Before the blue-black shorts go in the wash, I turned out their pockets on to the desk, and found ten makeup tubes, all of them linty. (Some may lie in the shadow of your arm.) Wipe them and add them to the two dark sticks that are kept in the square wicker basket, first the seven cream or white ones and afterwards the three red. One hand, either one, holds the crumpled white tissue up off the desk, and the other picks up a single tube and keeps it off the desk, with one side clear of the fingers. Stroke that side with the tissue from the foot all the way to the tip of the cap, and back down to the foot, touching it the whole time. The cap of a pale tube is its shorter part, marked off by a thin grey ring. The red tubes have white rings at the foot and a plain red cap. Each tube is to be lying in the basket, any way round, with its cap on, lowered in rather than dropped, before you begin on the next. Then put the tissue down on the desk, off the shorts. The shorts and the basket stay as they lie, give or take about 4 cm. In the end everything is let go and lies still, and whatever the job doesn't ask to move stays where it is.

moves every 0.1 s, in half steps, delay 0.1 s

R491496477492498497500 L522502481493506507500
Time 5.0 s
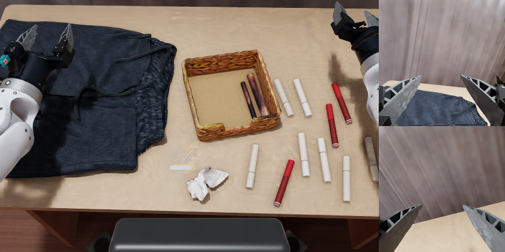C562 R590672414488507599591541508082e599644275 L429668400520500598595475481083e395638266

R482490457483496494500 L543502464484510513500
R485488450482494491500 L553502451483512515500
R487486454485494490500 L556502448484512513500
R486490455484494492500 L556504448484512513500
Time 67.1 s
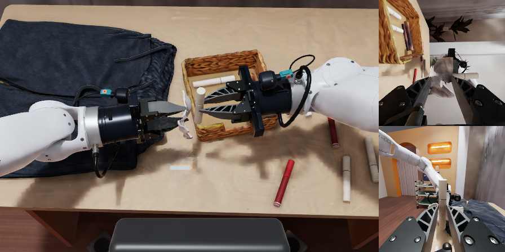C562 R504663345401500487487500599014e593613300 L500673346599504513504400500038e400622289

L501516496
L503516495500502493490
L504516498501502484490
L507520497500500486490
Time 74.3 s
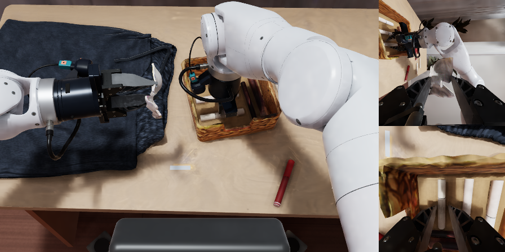C562 R519713370501600493483507598022e545606315 L487649343599509513509400501039e389607276

R501446503
R518416502503488499506
R533402490503476502506
R551430481503476502500
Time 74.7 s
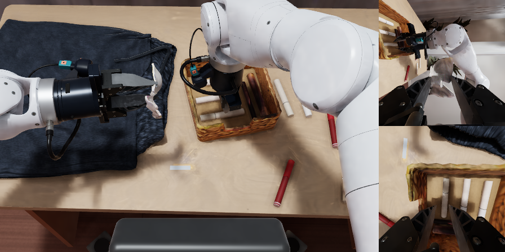C562 R521703368501600493475508597025e548597315 L487649343599509513509400501039e389607276

R562464474503478502500
R566484462502478501500
R542488475500488500500
R541494474500486500500
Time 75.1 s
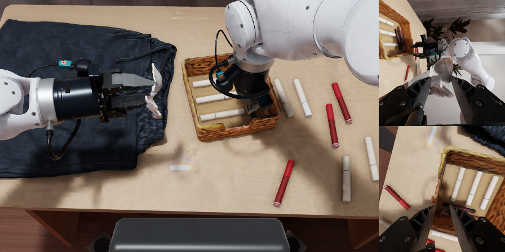C562 R532696363502600495460506591027e558583313 L487649343599509513509400501039e389607276

R552500467502478501500
R564500461501478503500e558474481
R542498475501488503500e543484485
R539498473501488503500
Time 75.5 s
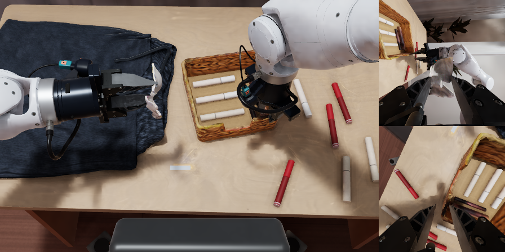C562 R542696356502600496446505584027e566577310 L487649343599509513509400501039e389607276

R551500466502478501500
R562502459499478502500
R541500474499488502500
R541500474502488501500
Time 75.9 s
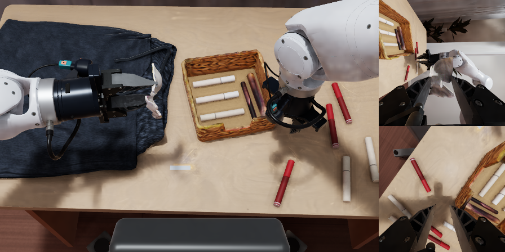C562 R552696350502600496435504576027e572574306 L487649343599509513509400501039e389607276

R550500468502480501500
R561502458501478503500
R538500475501486503500
R540500471499488502500
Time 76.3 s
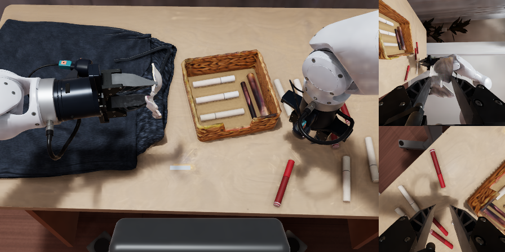C562 R562697344502600497425503566027e578571302 L487649343599509513509400501038e389607276

R550500468502478501500
R560502460502478501500e551492466
R557506461501474503500e552496465
R551508462501472506500
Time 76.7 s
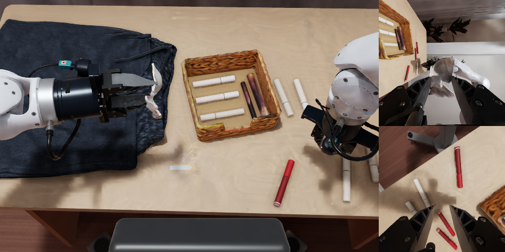C562 R571697338503600498416503554027e584569298 L487649343599509513509400501038e389607276

R535506472501482503500
R528508480501480503500
R525512483501474503500
R523512479501480503500
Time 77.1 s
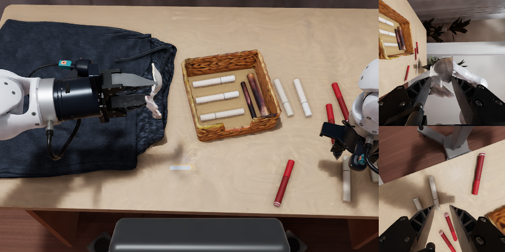C562 R581699332501600499406501534027e591569293 L487649343599509513509400501038e389607276

R514512485501482503500
R512512489501484503500
R510512492500488500500
R508512491499490502500
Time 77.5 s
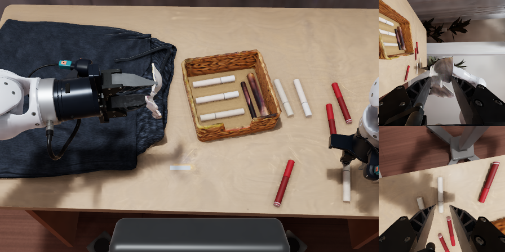C562 R584702330500600500402500521027e593570292 L487649343599509513509400501038e389607276

R503514495
R505514496
R502516497
R501510498
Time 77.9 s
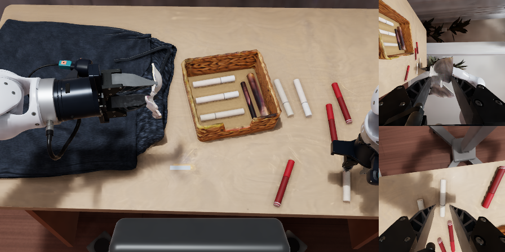C562 R585704328500600500401500517027e594571292 L487649343599509513509400501038e389607276

R500504500
hold
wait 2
R498526503500502500500
R498550506
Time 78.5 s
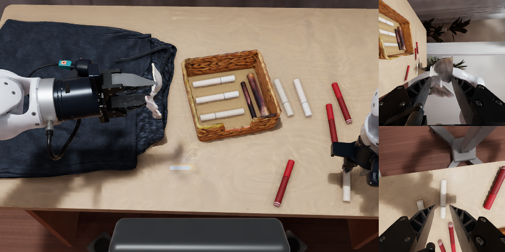C562 R585706329500600500401500517027e594573293 L487649343599509513509400501038e389607276

R498554499500502500500
R498544496
R498524496498502499473
R499508497498502499473
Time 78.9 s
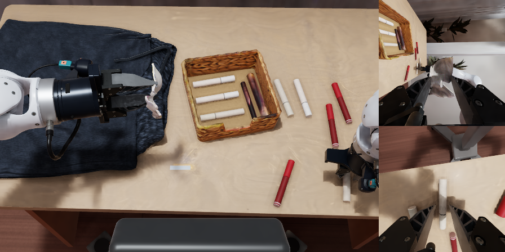C562 R585715329500600500402500519020e594579297 L487649343599509513509400501038e389607276

R499500502500500500487
R500500500500500500487
R500500500500500500487
R497470501500504507490
R496440499498510513490
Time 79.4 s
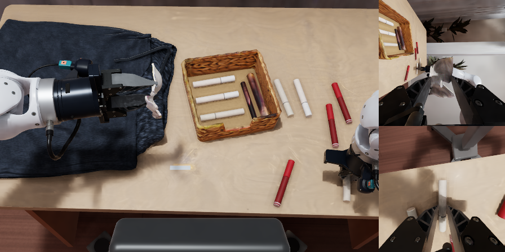C562 R585714329499600500402499519014e594579297 L487649343599509513509400501038e389607276

R498452506501508510490
R482456510500510512490
R463448505495514518490
R463442512498514518490
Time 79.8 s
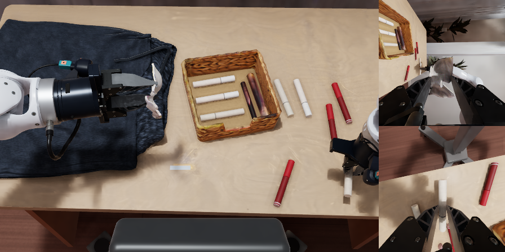C562 R582705329490599498404491527014e596574292 L487649343599509513509400501038e389607276

R455450514498516518490
R446454513496516521490
R446458513494514520490
R444462516495514518490
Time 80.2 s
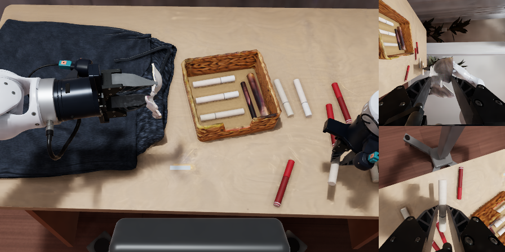C562 R572695331475597496410479539014e597570288 L487649343599509513509400501038e389607276

R440464518495514518490e501498498
R442468515494512517490e500500500 Le503490507
R441470514492514519490 Le503490507
R437472512492514519490
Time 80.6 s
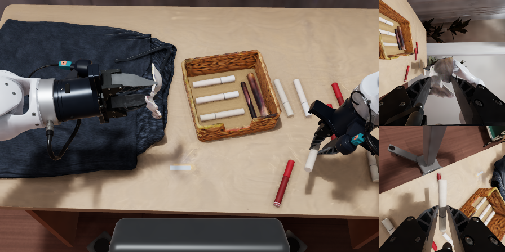C562 R559688334462592495419469550014e597569288 L487649343599509513509400501038e389606277

R440474511492512516490
R440474511491512518490
R436474513490512520490
R442476512489510517490
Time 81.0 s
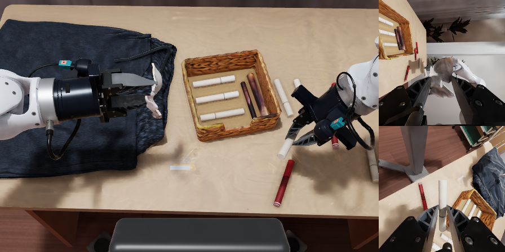C562 R548683336450586495429462559014e595569290 L487649343599509513509400501038e389606277

R440476511488510518490e497516512
R437474512486514522490e502522511
R451480509489512517490
R454482508488510518490
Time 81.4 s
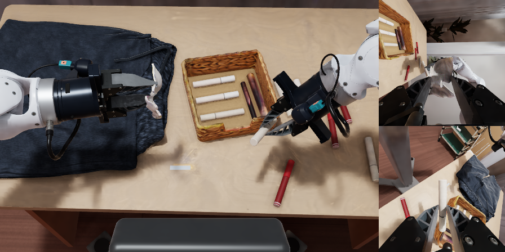C562 R535677339437577492441459569014e593571293 L487649343599509513509400501038e389606277

R443476511482514524490
R443480511478514526490e506538516 L511500502
R447482508478512526490e514546512 L524500504
R456482509479514529490 L531502501
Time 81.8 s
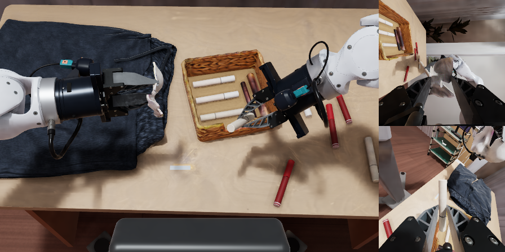C562 R522671341423563490457460581014e592577296 L489648344599508513508400501038e389606278

R460484507477514528490 L531502501
R465488506475512527490 L528502501
R466490504476510525490e512558508 L524500499
R469492504476508525490e517566504 L522500500
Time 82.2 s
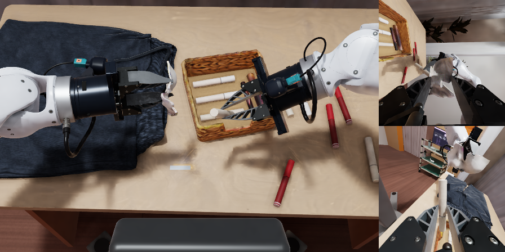C562 R514667343411544489472468590014e593585299 L494649345599509513509400501038e391606281

R475490505474510529490 L521500501
R488498504485506516490 L512500500
R489500502486504515490 L510500499
R483490503480504520490e504552501 L509500501
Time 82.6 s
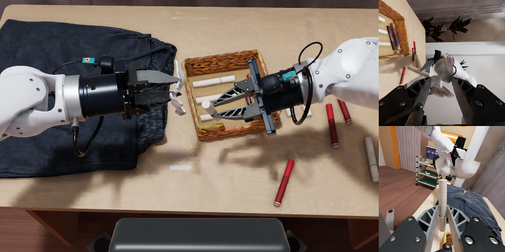C562 R509665344405528488482478596014e595595300 L497649345599509513509400501038e392606283

R487500498484502513490e507548497 L507500500
R492500502485504516490 L509500501
R491494503482504520490 L512500500
R490500501483502515490 L512500500
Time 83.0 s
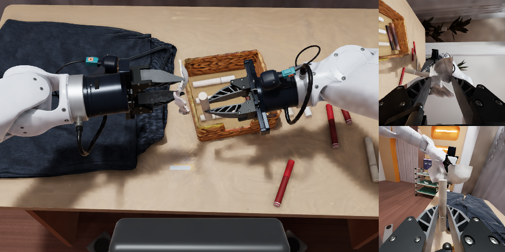C562 R506663344402514488486488598014e595604300 L499649345599509513509400501038e393606284

R487498501483500515490 L510500499
R484496502481500518490e491550499 L510500499
R488500500488500511490e498540496 L507500500
R496504499495502504490 L504500501
